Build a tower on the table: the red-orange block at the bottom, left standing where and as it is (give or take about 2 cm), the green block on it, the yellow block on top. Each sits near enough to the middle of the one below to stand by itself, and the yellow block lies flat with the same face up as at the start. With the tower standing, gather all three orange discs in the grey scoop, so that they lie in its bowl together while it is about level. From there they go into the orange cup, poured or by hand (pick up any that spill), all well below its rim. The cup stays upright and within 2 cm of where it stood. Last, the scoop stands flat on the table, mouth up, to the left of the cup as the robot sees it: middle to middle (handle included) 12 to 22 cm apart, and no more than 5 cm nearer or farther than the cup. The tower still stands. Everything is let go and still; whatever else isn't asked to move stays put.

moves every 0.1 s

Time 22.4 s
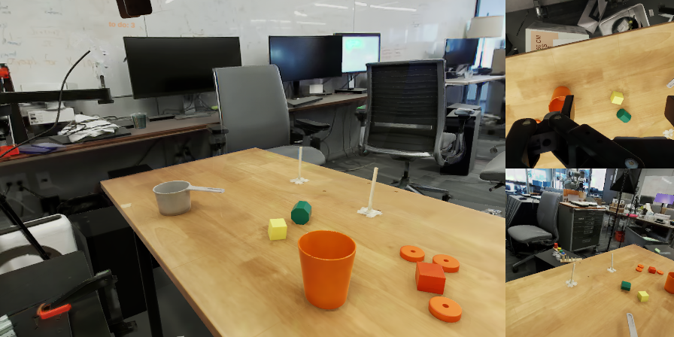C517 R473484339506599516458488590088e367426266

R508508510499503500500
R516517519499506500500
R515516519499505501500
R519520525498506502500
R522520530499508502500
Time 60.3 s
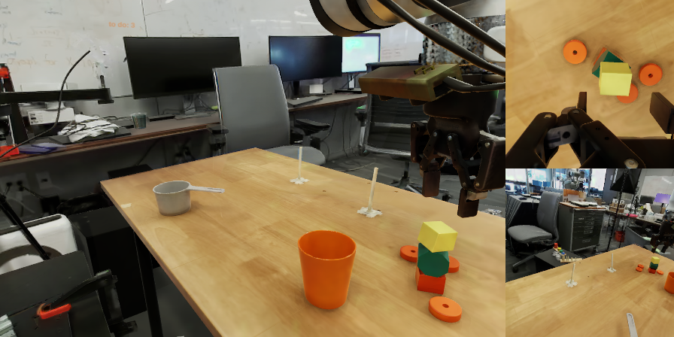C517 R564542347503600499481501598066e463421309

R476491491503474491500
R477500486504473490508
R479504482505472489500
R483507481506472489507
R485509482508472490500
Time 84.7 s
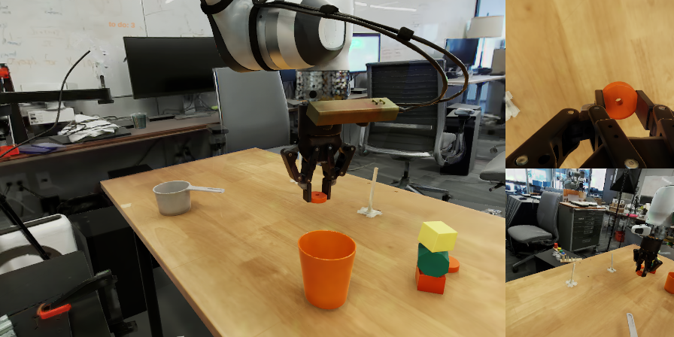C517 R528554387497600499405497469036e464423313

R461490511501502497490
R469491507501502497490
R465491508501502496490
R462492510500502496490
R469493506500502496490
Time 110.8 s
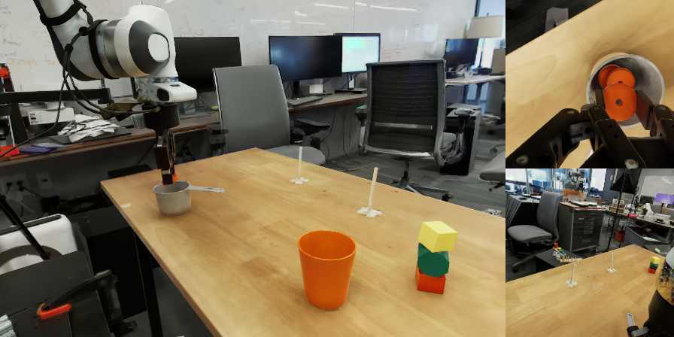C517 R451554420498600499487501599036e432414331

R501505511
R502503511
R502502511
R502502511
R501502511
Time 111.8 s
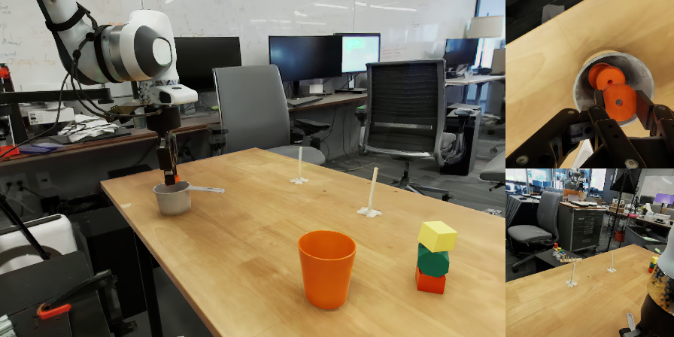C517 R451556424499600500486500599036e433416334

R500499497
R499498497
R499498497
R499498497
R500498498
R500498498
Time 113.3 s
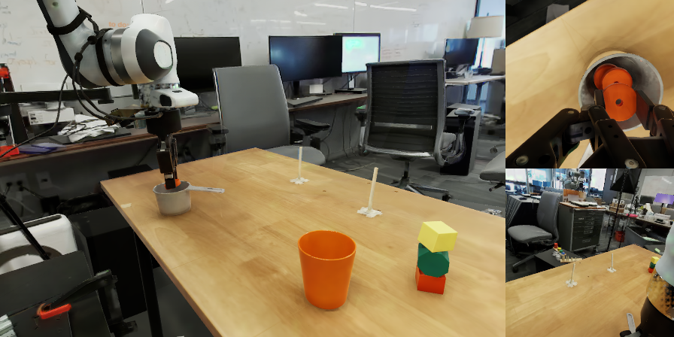C517 R451557422500600498486502599036e434416335

R499515503
R499512504
R499509505
R499507505
R499506505
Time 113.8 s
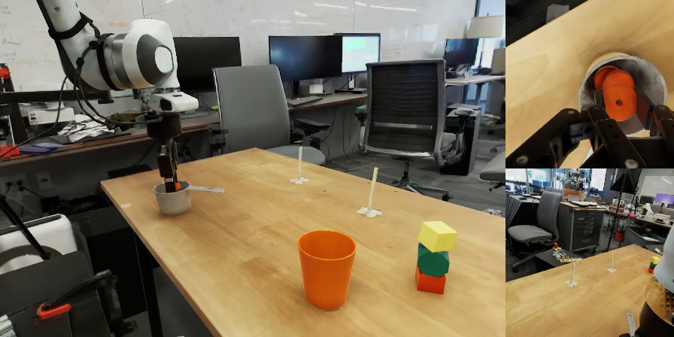C517 R451560422500600498486502599036e434417336

R499506504
R500505502
R500503501
hold
hold
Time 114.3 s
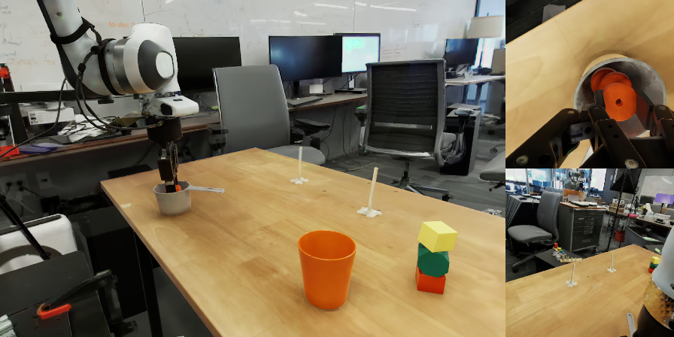C517 R451562423499600499486501599036e435418337

hold
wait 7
R500498499500500499514
R500498499500500499507
R500499499500500500507
hold
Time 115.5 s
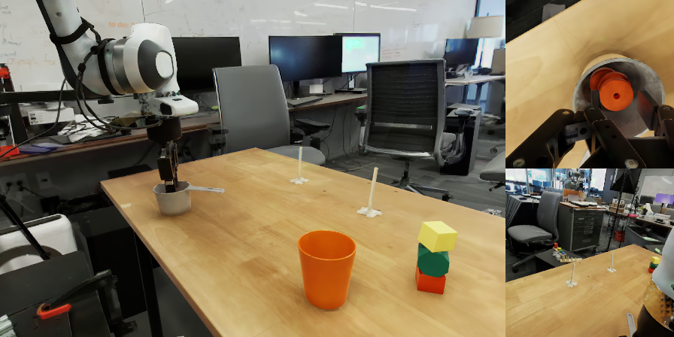C517 R451561423500600499486501599043e435418337

hold
hold
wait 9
R499476499
R499452499
R504450497499503507500
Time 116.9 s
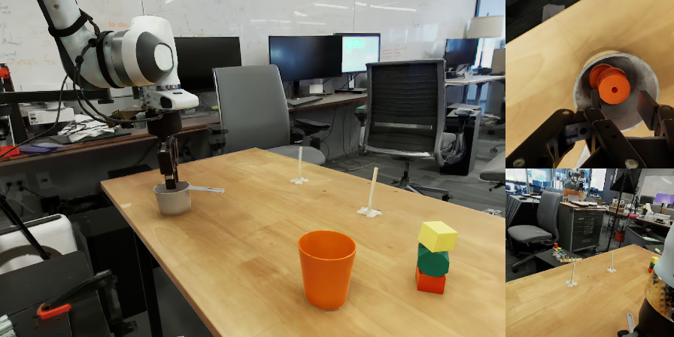C517 R451558424499600499487500599043e434417335

R509456495499506513500
R516472495499508518500
R521487496499509521500
R523498499499509523500
R522503502500509524500
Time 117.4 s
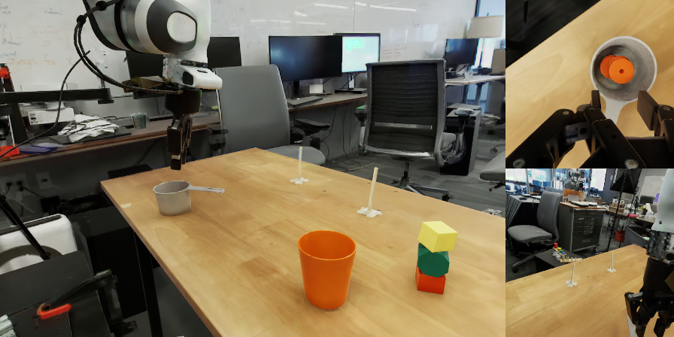C517 R458545419478597500499500600043e435414328

R520508506501509525505
R519511509501510525505
R518515510502510525500
R516517511503509524500
R512515512503507518500
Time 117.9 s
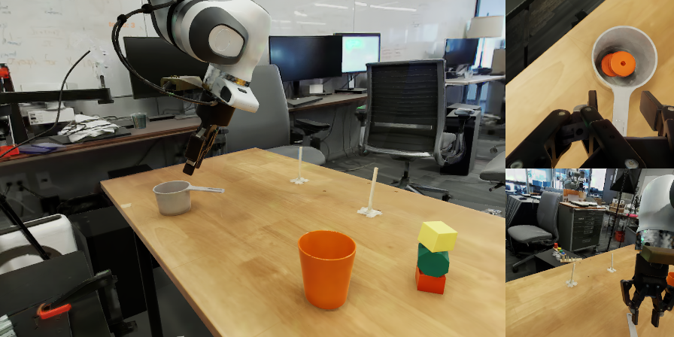C517 R465548417452588506512501599048e446419330

R508515512503506516500
R504514512502505514500
R502512512502504514500
R504512511502504513500
R504510511502503510500
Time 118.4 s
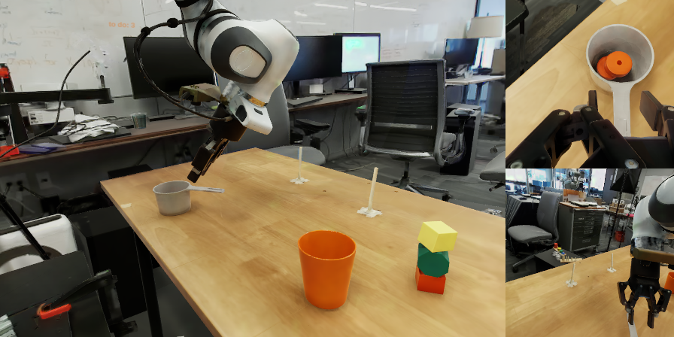C517 R466552417441580511519501598048e454424331

R504511510502502507500
R502511509501501505500
R501511509501501504500
R501509509501500503500
R501507509
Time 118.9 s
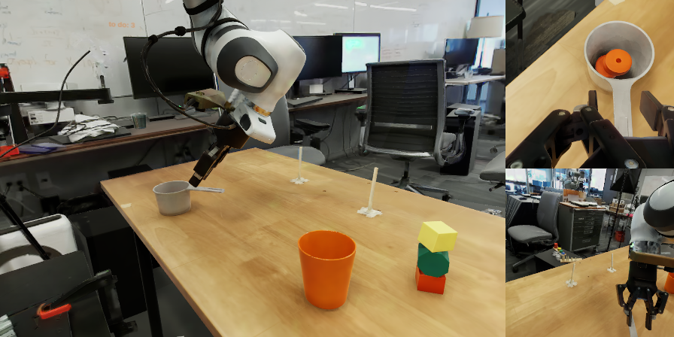C517 R466554418438578512520501598048e457426332

R502505509
R502505509
R503505508
R503505508
R502505507
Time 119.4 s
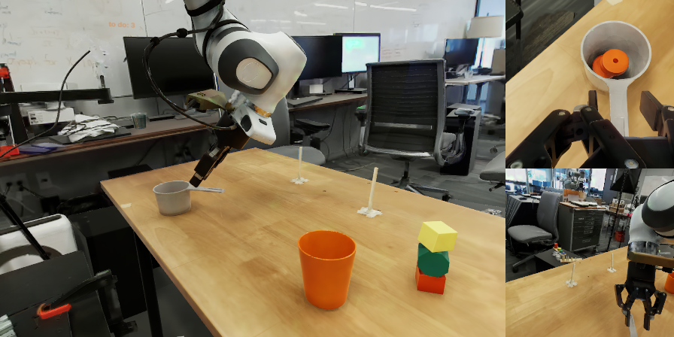C517 R466554419438577512520501598048e457427333

R502504504
R501502502
hold
R500498499
R499497499
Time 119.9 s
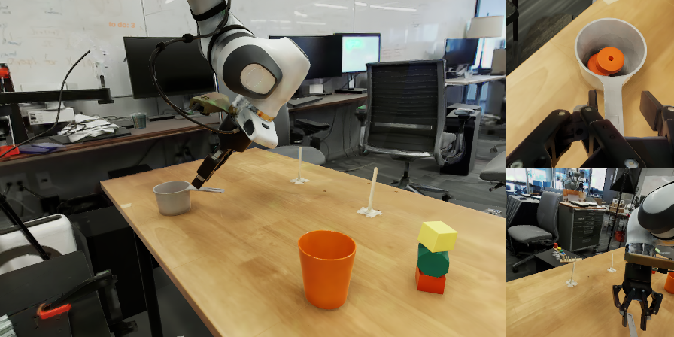C517 R467556420436576513520500598048e459429333

R499498498
R499499498
R499499498
R500499498
R500499498
R500499498
R500504498
R500508498
R500512497
R500515497
R500517498
R501519498
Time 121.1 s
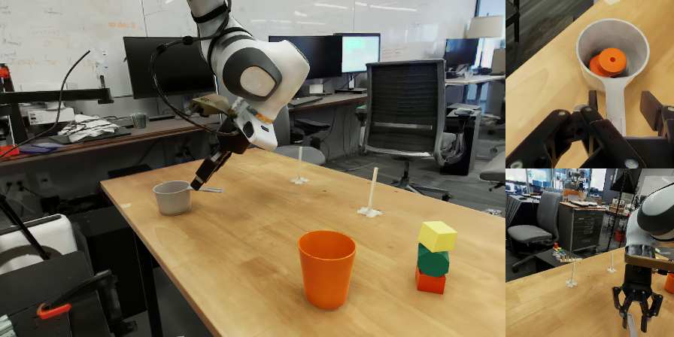C517 R466557420435575512520501598048e460429334

R502519499
R503518500
R504515500
R504512501
R505510501
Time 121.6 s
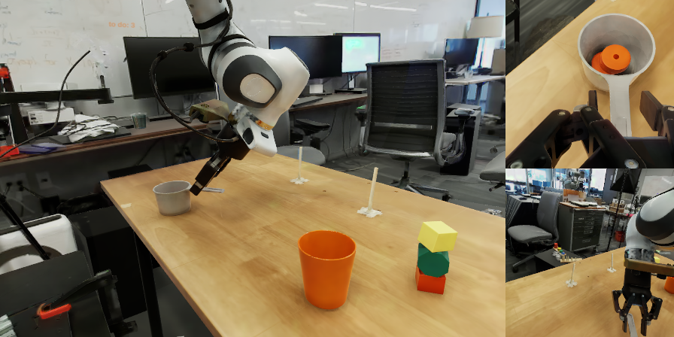C517 R466560420435575512520501598048e461431335

R505510501
R503509500
R502507500
R500504500
hold
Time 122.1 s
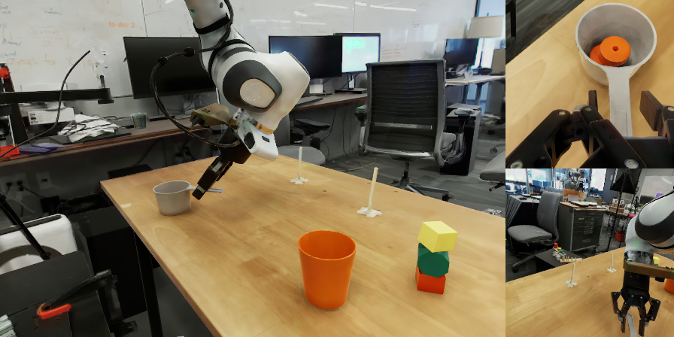C517 R467562420436576513520500598048e461431335

hold
hold
hold
R501499499
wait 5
R500498500500501500460
R500498500500501500460
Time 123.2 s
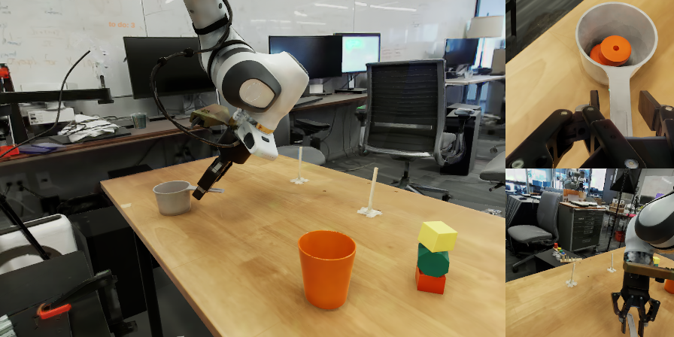C517 R467562420437576512520500598040e461432335

R500498500500501500460
R500498500500501500466
R500499500500501500476
R500499500500501500481
R500499500500501500481
R500499500500501500481
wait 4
R498487499
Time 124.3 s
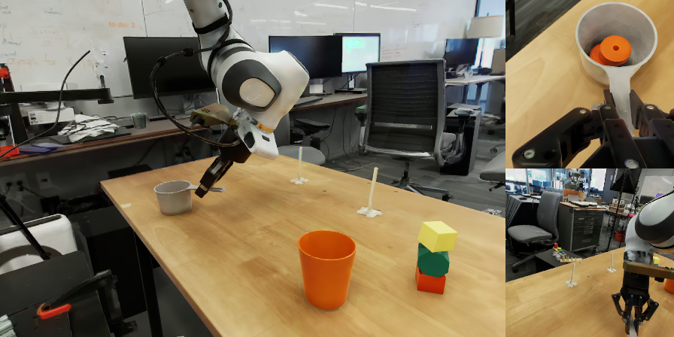C517 R467562420437577513520500598020e460431335

R498474499
R507465494501494496490
R514460489502487492490
R521462482504481489490
R525466478505477487490
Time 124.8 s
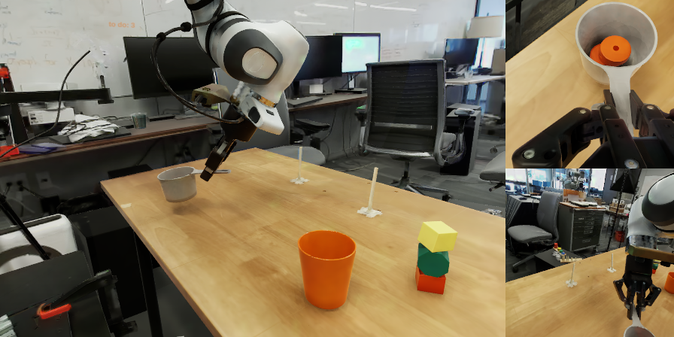C517 R472551419443582510511496599020e456425332

R528472475506475487490
R528476474507474487490
R528479473508474487490
R527480471508474488490
R526481470509474488490
